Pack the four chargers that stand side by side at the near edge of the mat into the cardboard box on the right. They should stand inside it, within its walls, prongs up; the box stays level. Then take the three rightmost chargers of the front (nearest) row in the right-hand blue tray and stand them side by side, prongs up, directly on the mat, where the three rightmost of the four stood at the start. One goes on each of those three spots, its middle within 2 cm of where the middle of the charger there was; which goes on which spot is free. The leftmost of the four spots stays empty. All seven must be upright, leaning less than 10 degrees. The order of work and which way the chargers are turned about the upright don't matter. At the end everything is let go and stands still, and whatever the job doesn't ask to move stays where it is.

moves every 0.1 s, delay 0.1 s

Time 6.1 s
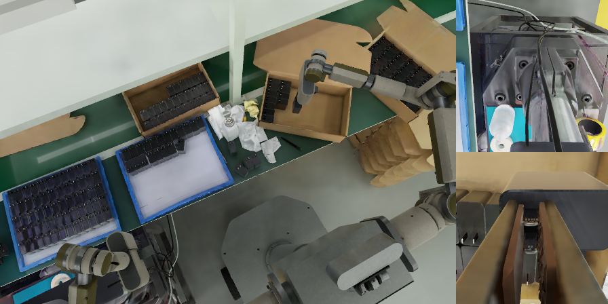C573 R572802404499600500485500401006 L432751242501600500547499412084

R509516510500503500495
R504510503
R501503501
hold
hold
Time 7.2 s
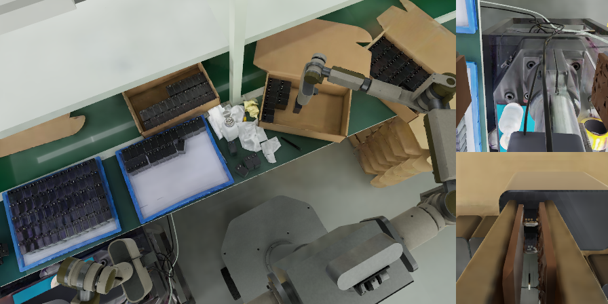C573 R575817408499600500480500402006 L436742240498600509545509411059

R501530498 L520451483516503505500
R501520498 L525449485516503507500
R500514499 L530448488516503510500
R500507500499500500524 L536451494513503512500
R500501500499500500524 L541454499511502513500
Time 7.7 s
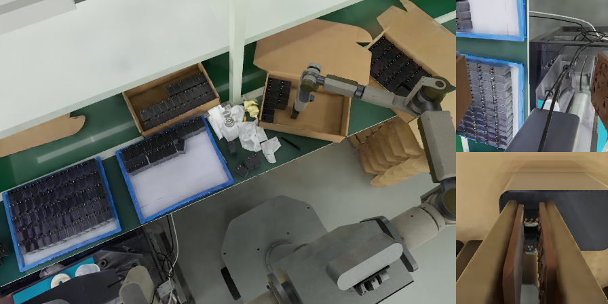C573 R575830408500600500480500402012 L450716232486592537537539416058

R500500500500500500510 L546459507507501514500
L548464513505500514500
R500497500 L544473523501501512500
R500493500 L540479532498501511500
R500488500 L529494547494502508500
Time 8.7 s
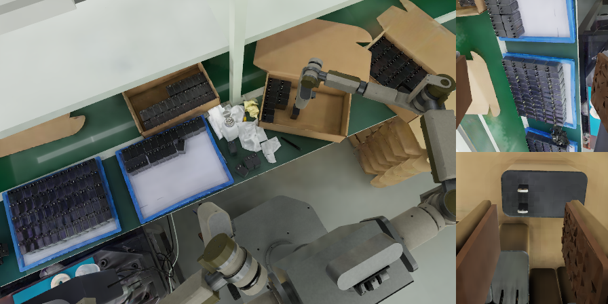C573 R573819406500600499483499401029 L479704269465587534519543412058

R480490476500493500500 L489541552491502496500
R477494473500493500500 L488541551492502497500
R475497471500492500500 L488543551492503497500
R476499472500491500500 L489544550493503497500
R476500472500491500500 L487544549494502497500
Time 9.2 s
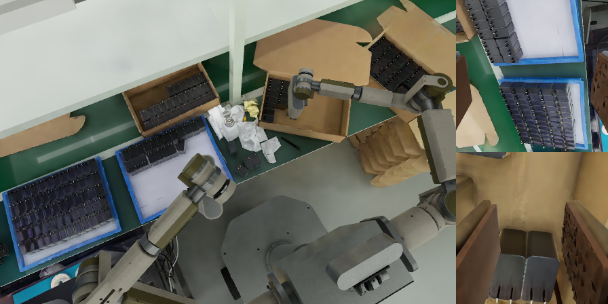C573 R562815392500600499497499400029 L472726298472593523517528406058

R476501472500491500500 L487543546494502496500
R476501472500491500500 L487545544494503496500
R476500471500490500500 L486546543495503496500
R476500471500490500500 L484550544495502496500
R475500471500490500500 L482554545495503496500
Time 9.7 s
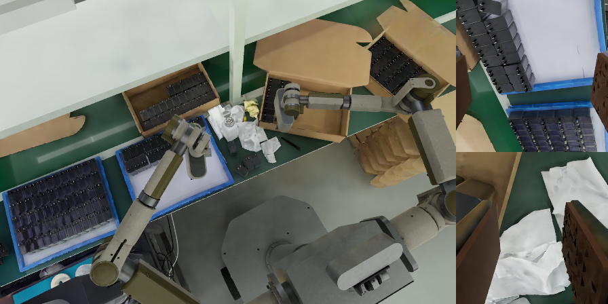C573 R549815377499600499514499401029 L464750323479597515513518402058

R475500472500491500500 L482552541496503495500
R475500471500491500500 L482551539497503494500
R476501471500491500500 L482551537497503494500
R476502471500491500500 L482551535497503495500
R476504471500492500500 L483552534498503495500
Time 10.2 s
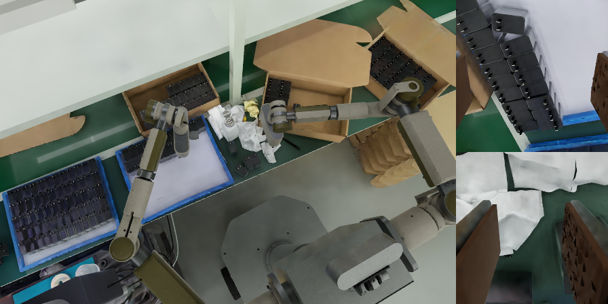C573 R536815361500600499532499405029 L453777346489599510508511401058

R477506473500493500500 L485551532499503494500
R480509476500493500500 L484556530499503495500
R484511480500494500500 L484559527499502495500
R490513486500496500500 L489551518499501497500
R493514491 L494542511500501499500
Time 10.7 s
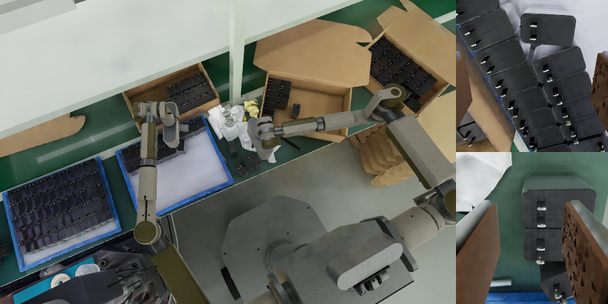C573 R526819349500600499543500410029 L443806362498600509503509400058

R496512495 L498529506
R499509497 L500518502
R500505499 L500508501
L500502500
hold
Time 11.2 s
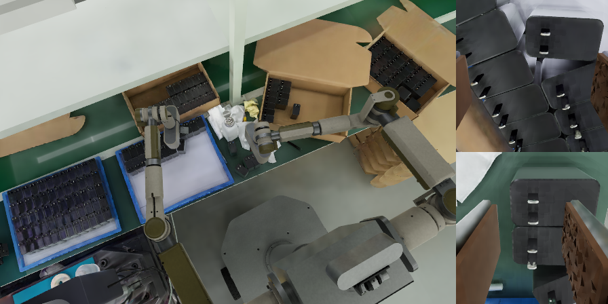C573 R525823347500600499544499410029 L442817364499600509502509400058

hold
R500505500 L501509498500501499471
R501511500 L503518496499502499471
R501514499 L504524494499503500491
R501515499 L504527495
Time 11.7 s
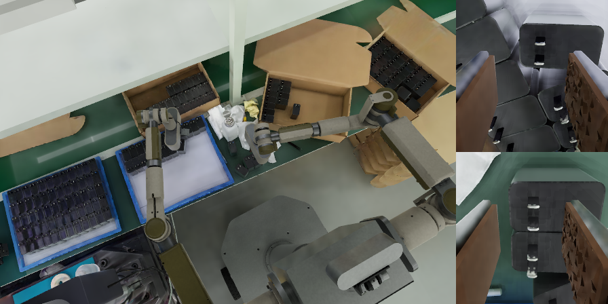C573 R525826347500600499544500410029 L443821363500600509500509400032

R501513499 L502522496
R501510499 L501515498
R500505499500499500471 L500508499500501500469
R500501500500499500471 L500502500500501500469
R500501500500500500492 L500500500500500500491
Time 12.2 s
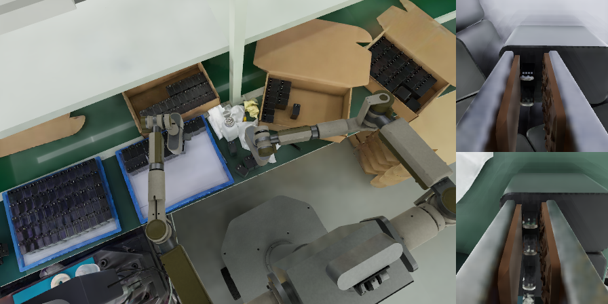C573 R525831347500600500544500410007 L444830362500600509498509400008

R500500500500500500495
R500500500500500500495
R500500500500500500495
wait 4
R502490501 L502491500
R504481502 L505482500
R506461505 L509463500
R506445506500502500495 L511448499
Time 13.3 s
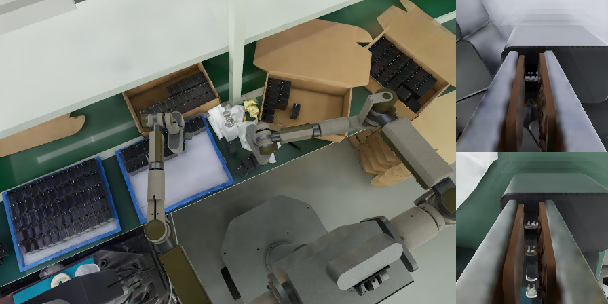C573 R526826348500600499544499410006 L446825362500600509497509400006

R516443517500506500495 L529452498500496500496
R527445528501509500495 L546459495499493500496
R539463540501512501495 L559475493499493500496
R546480547501514501495 L564489492499491500496
R550492548500516500495 L566497491498490499496
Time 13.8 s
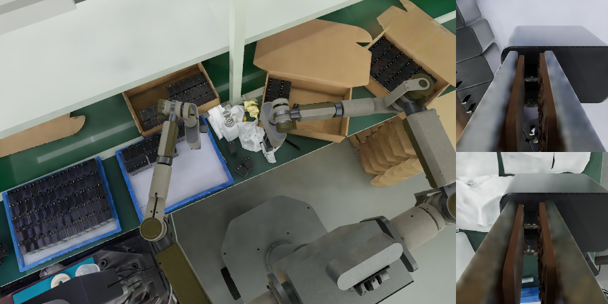C573 R540801361500600499531500405006 L467805359499600507510507401006

R551497548500516500495 L567499491498490499496
R551500548500516500495 L568500491498490500496
R551500549500517500495 L569500491498490500496
R551500548500516500495 L568500490498490500496
R551501547500515500495 L568500490498490500496
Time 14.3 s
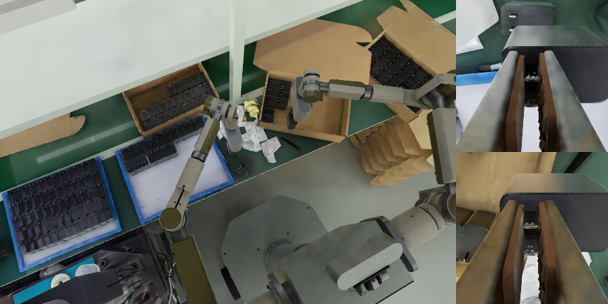C573 R566800386500600499501499400006 L503805355500600503531503405006

R547507544500514500495 L562504491498492499496
R541512538499512500495 L555508492499493499496
R525515523499508500495 L536512495499496500496
R512517511500504500495 L518514498
R505511503 L508509498
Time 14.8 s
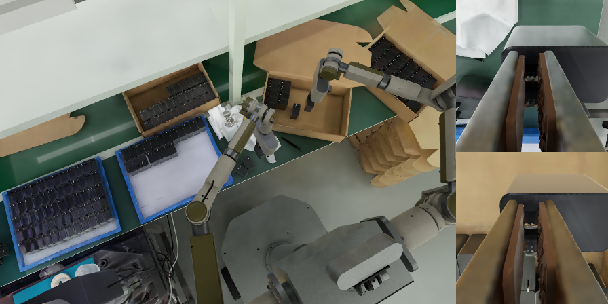C573 R586805405500600499480499402006 L530808351500600501543500410006

R502504500 L502502499
hold
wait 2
R500510501 L500510500500499500495
R500520501 L500520500
R500535500 L501532499
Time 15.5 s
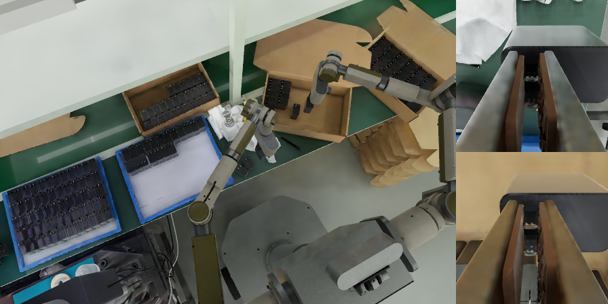C573 R586810406499600499480499402006 L530813351500600501544500410006

R499545500 L501541500
R498538498 L501535499
R496528499 L500526498
R496519500 L500518499
R498512500 L500513499
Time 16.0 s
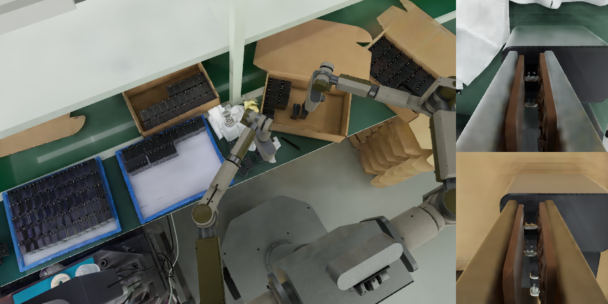C573 R585827406499600499480499402006 L530829351500600500544500410006

R500507499501500500524 L501506499500500500524
R500502500501500500524 L500501500500500500524
R500500500500500500510 L500500500500500500510
hold
hold
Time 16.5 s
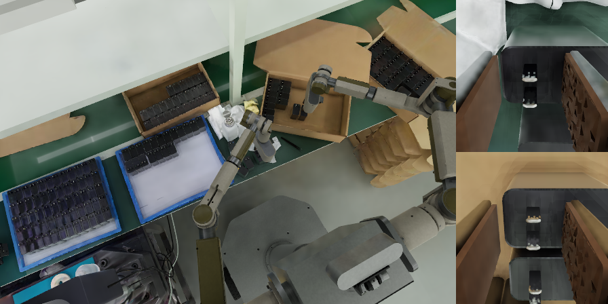C573 R585830406500600500480500402029 L530831351500600500544500410029

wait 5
R500492500 L500492500
R500484500 L500484500
R493473495500497500500 L489474502
R486466489500495500500 L479467503
R473473477500493500500 L459476505501500501500
R461482466500491500500 L442486506
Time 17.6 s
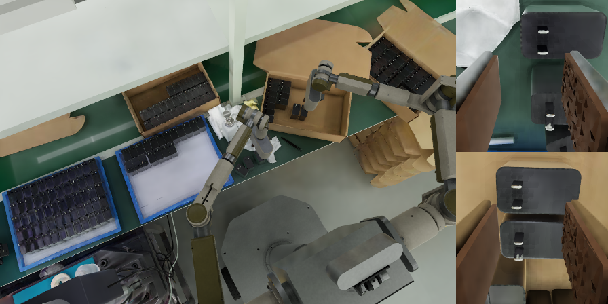C573 R581818403500600500484500401029 L525820352500600501544501410029

R455492460500489500500 L437494506
R453498458500488500500 L435498507501500500500
R454500459500487500500 L437500505
R455500459500487500500 L437500505501500501500
R454500457500486500500 L436500506
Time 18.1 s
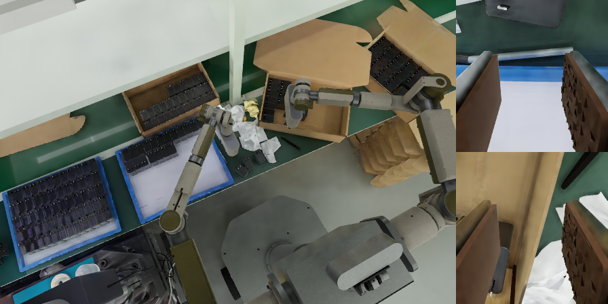C573 R558815381500600499505499400029 L491818354499600502543502410029

R453500457500486500500 L436500505
R454500458500487500500 L437500505501500500500
R454500458500487500500 L437500505
R454503458500488500500 L436500505
R454505457500489500500 L436501505501500501500
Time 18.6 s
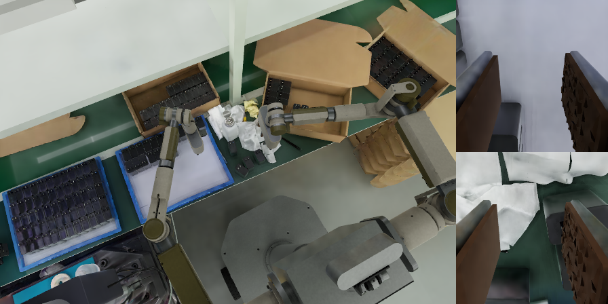C573 R533815359500600499530499405029 L458818356498600503541503409029

R463511464500490500500 L447505504
R469517470500491500500 L454508504
R482518482499496500500 L470510502
R493518491 L485512501
R498510497 L494508501
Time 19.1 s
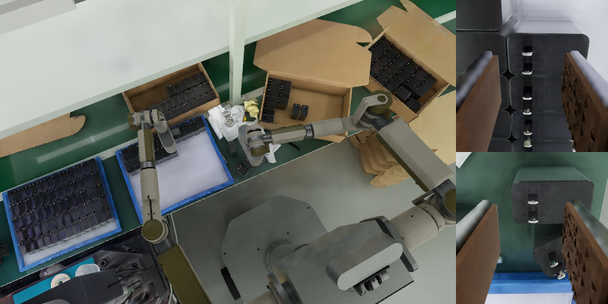C573 R518822344500600499542499409029 L433821358497600504542505409029

R500502499 L499502500
hold
hold
hold
R498510499501499501500 L500509500
R497519499 L501519500
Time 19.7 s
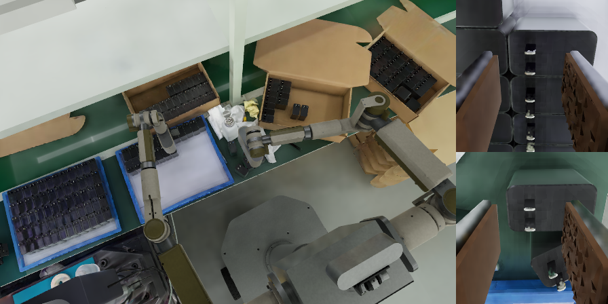C573 R517825345499600500543501409029 L432824358497600504542505409029

R498520498 L501521499
R499517499 L501517499
R500509499500499500471 L500509500500500499471
R501502499500499500471 L500502500499500499471
R500500500500500500493 L500500500500500500493
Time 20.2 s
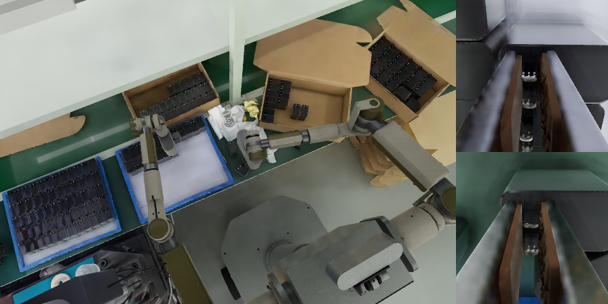C573 R517832344499600500543500410006 L432831358498600504542504409007

R500500500500500500495 L501500500500500500495
R500500500500500500495 L500500499500500500495
R500500500500500500495 L500500500500500500495
hold
hold
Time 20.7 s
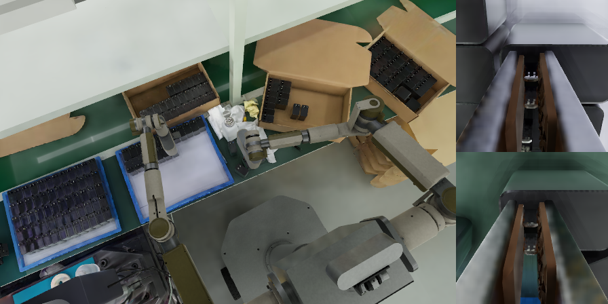C573 R517832344499600500544501410006 L432831358498600504542504409006

hold
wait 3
R502492501 L502494500
R504484502 L504487500
R504467503 L505474500
R505453504 L505463500
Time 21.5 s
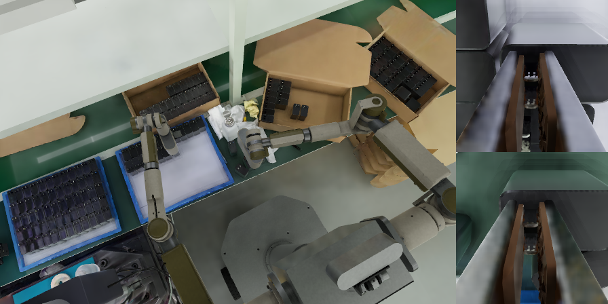C573 R518827344499600500544500410006 L434827358498600503541504409006

R513448511500503500495 L514458499
R521446518500506500495 L524456497
R533459528501508500495 L536466495
R542472535501510500495 L546478494
R548486538500511500495 L551489493499500500495
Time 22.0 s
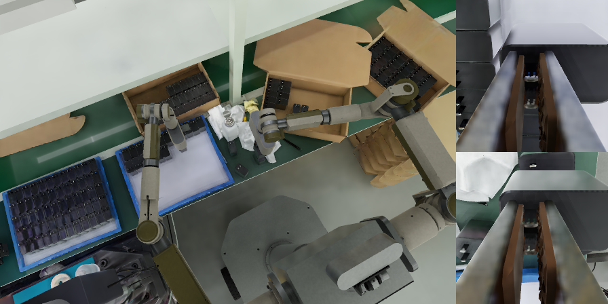C573 R530803353500600500535500406006 L448807357498600504542504409006

R550495540500512500495 L553496492
R551499539500513500495 L554498492
R551500539500513500495 L555499491
R551500539500513500495 L555500491499500499495
R552500539500514500495 L556500492
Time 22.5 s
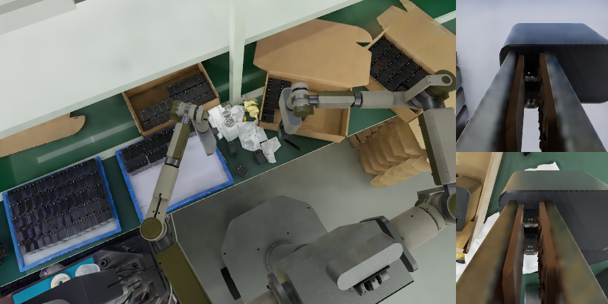C573 R556800373500600500513500401006 L476805353499600503543503410006

R551500538500513500495 L555500492
R551500538500512500495 L555500491
R551501539500512500495 L554501491499500500495
R550502538500511500495 L553503492
R544507532500510500495 L547506493
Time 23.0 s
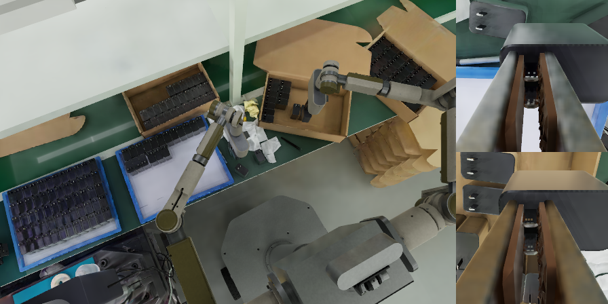C573 R585800395500600500489500401006 L509805348500600501544501410006

R537512527499509500495 L537509494
R523515516499505500495 L523511496
R511517508 L512513498
R504510502 L505508499
R502503500 L501502500
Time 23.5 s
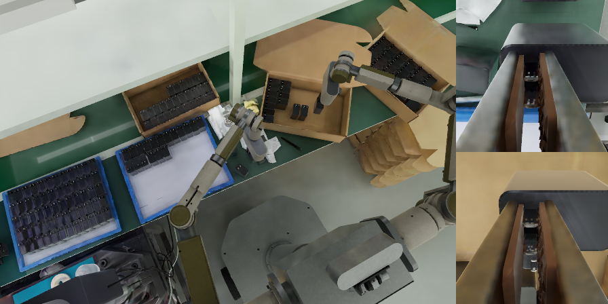C573 R596807404500600499481499402006 L520810346500600501543501410006

hold
hold
R499510500 L500510500
R499520500501501500495 L500520500499499500495
R498534499 L501532500
R498545499 L503541500
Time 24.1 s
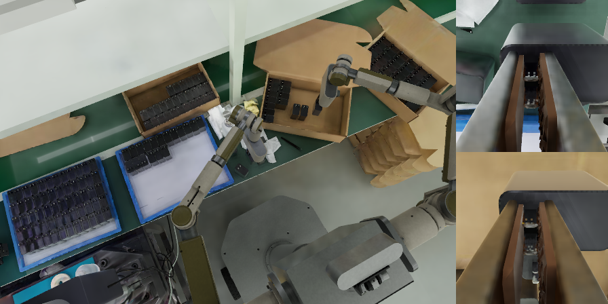C573 R596813404500600500480500402006 L520816347499600500544501410006

R497538499 L506534500
R495528499 L507525502
R496519499 L505517502
R498512500 L503512500
R500507500500500500524 L501506500500500499524
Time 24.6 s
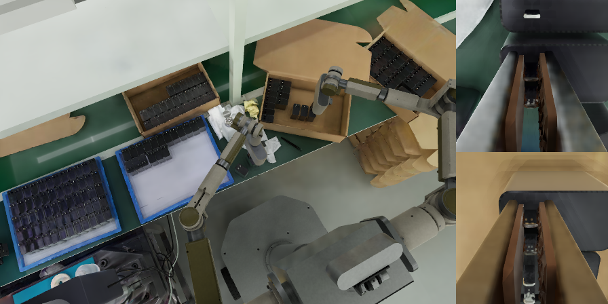C573 R594829404500600500480500402006 L522831347500600500544500410006

R500502499500500500524 L500502500500500499524
R500500500500500500509 L500500500500500500510
hold
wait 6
R500491500 L500493500
R500483500 L500486500
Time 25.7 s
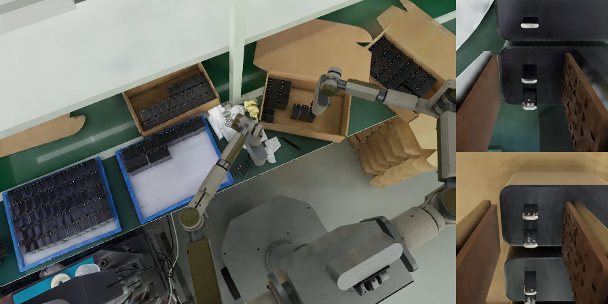C573 R594830404500600500480500402029 L522832347500600500544500410029

R492472494500496500500 L493477501
R484464488500493501500 L486469502
R469472478500489501500 L468474504
R456484467500486500500 L453482505501500501500
R450493461500483500500 L445491506
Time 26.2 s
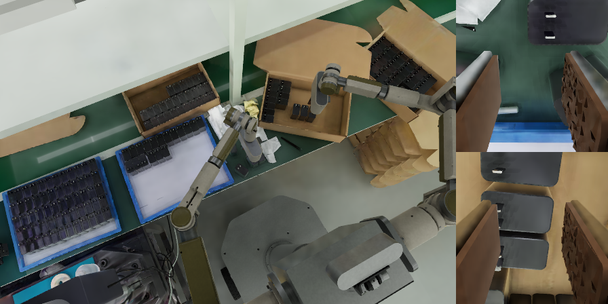C573 R582816395500600499495499400029 L510819349500600501544501410029

R450498461500481500500 L443498506501500500500
R449499459500480500500 L442499506
R450500459500480500500 L442500505501500500500
R449500459500479500500 L443500505
R449500459500478500500 L442500504500500501500
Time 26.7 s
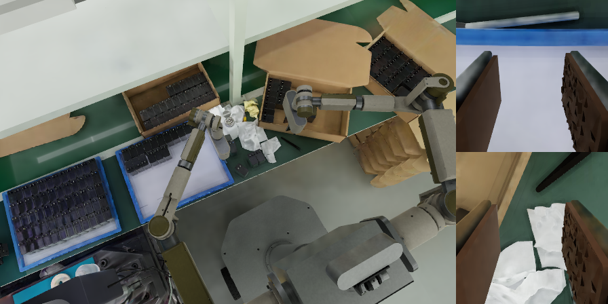C573 R558815375500600499528499404029 L483818351499600502542502409029

R449500459500478500500 L442500505
R449500458500479500500 L443500505501500500500
R449500458500480500500 L442500505
R449499458500481500500 L442500505501500501500
R450501459500482500500 L444501505
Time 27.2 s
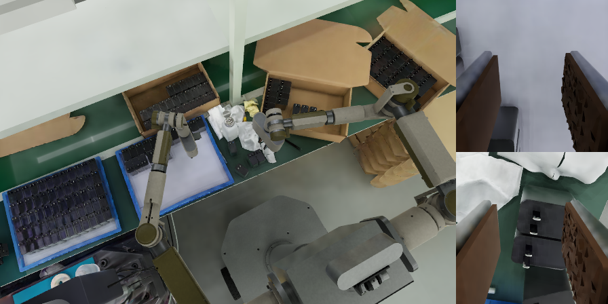C573 R531815353500600499563499422029 L452818353499600503541503409029

R449504458500483500500 L445502505
R457511464500486500500 L453506504
R466517470499488500500 L463509503500500500500
R480519480499493500500 L477511502
R491519490 L489513501
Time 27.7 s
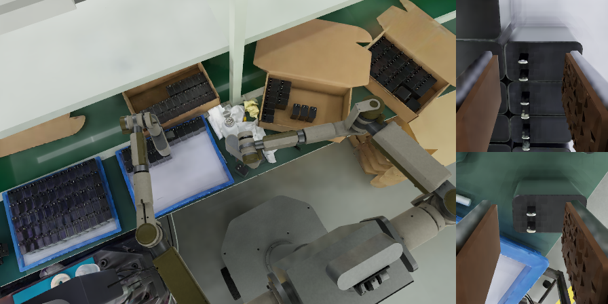C573 R510820336500600499581499442029 L427820355497600503541504409029

R497511497 L497508500
R500502499
hold
hold
R500510500 L500509500
R500519499501500500500 L500517501
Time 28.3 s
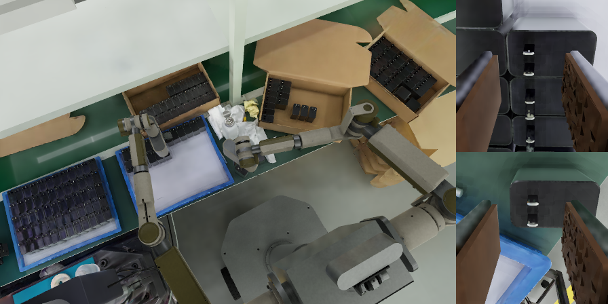C573 R509825335500600499582499442029 L425824355498600503541504409029

R501519498 L501519500
R501516498 L501516500
R501509499500500500471 L501509499500501500471
R500503500500500500471 L500502499500500500471
R500500500500500500492 L499500500500500500492
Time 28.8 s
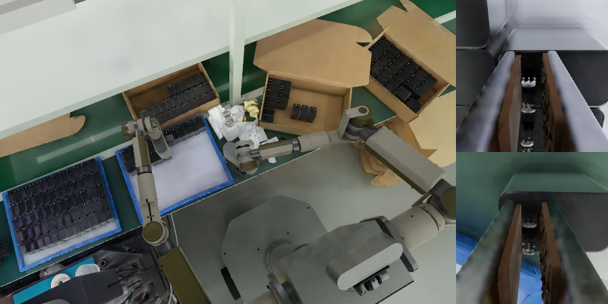C573 R509832334500600499582500442007 L426831355498600503540504409007

R500500500500500500495
R500500500500500500495
R500500500500500500495 L500500500500500500495
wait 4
R502491501 L502494500
R504483502 L504489500
R505466503 L505478500
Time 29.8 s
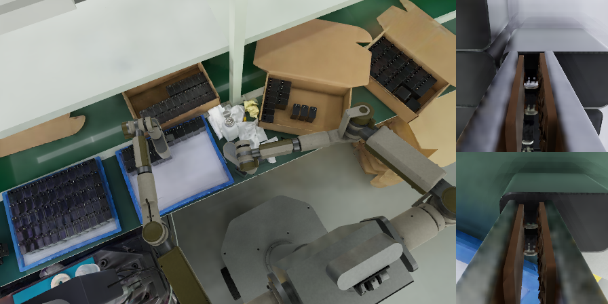C573 R509830334500600499582500442006 L426830355498600504540504408006

R506450504 L504468500
R514445513501505501495 L510461500
R524445520501510501495 L516457498
R537460529500513500495 L529465496
R546474536500514500495 L538473495500499499495
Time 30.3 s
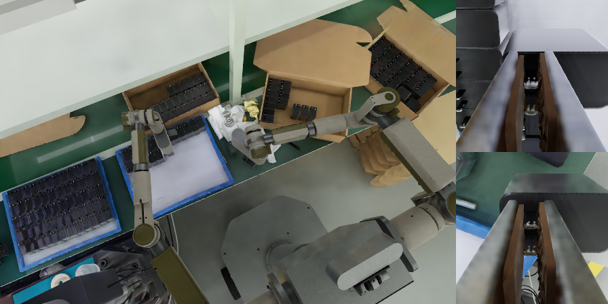C573 R520803341500600499574500432006 L435810354498600504541504409006

R552488539500516500495 L545483493
R553496539501518500495 L548492493
R555499539500519500495 L550497492
R554500538500519500495 L549499492
R554500539500520500495 L550500492499500500495
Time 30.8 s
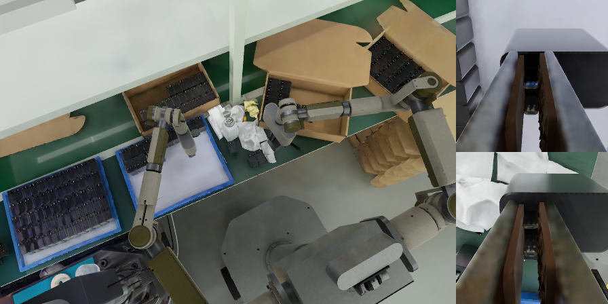C573 R545800359500600499551500414006 L458805351499600504542504409006

R554500539500520500495 L551500492
R554500538500520500495 L550500493499500500495
R555500538500521500495 L550500492
R554500537500520500495 L551500492500500499495
R554500537500518500495 L550500492
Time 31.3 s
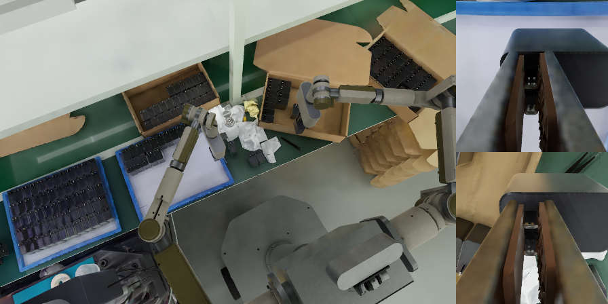C573 R576800382500600499512500401006 L487805347500600502543502410006

R554501537500517500495 L548501492499500500495
R554502537500516500495 L548503492
R547507532500514500495 L540507494
R540512527500513500495 L530509496500500500495
R525515516500508500495 L519511497
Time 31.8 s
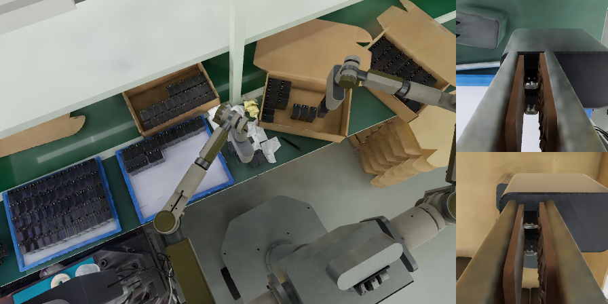C573 R600802398500600500486500401006 L509807344500600501543501410006

R512517507500504500495 L510511498
R505510502 L504507499
R502502501
hold
hold
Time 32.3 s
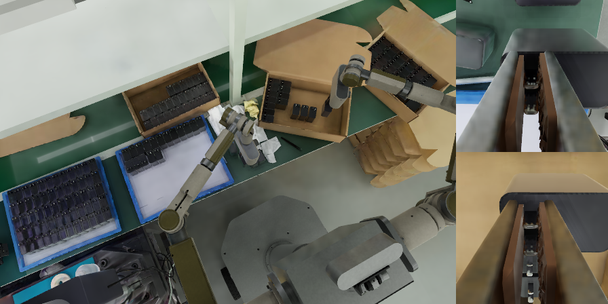C573 R605808401500600499480499402006 L513811343500600501543501410006

hold
R500511500 L500510500
R500521500 L501520500
R499535499 L503532500499499499495
R498545499 L504541501
R497538499 L506534502
R496529499 L508525502
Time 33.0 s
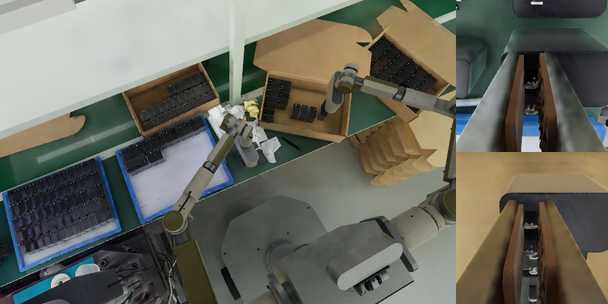C573 R605822402500600500480500402006 L513825344500600501545500411006

R497520499 L505517501
R498514499 L502513500
R499506500499500501524 L501507500500501500524
R500501499499500501524 L501502499500500500524
R501500500500500500509 L500500500500500500510
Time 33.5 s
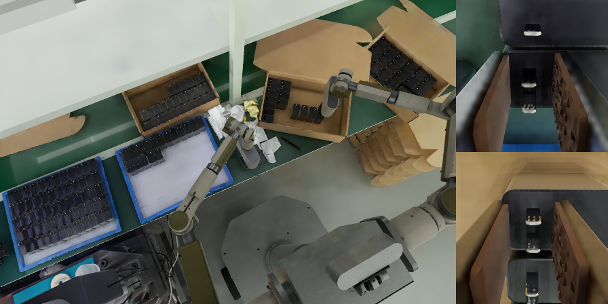C573 R603830402499600500480499402024 L515832344501600500544500410024

hold
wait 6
R500492500 L500490500
R500484500 L500481500
R500468500 L495464499
R500455500 L491449497
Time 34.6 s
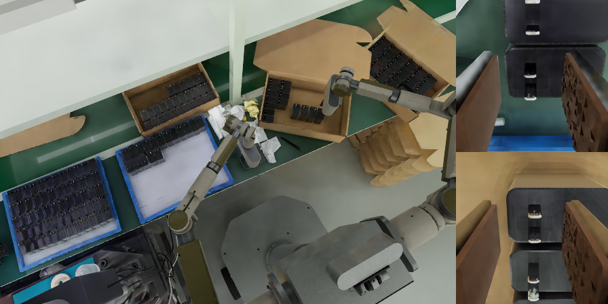C573 R604823402500600499480499402029 L515824344501600500543500410029

R508447497 L473451491
R516444493 L456459485
R526456489 L448475482
R533468484 L446487481
R527481487 L460493485
